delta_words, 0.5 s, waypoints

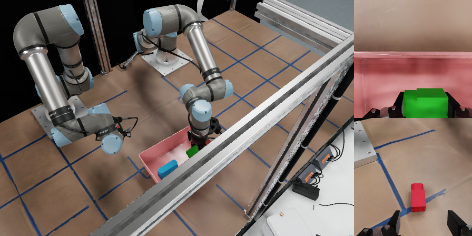R -278 1088 794, -14 71 68, 98 0 20, 66. L 113 1111 712, 2 100 1, 58 0 -81, 56. Camera 1172, 1 77 64, 100 -1 0

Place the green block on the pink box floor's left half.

R left 5 down 3 away 5 ccw 3 close 1 L left 3 down 44 away 2 tipaway 0 close 20
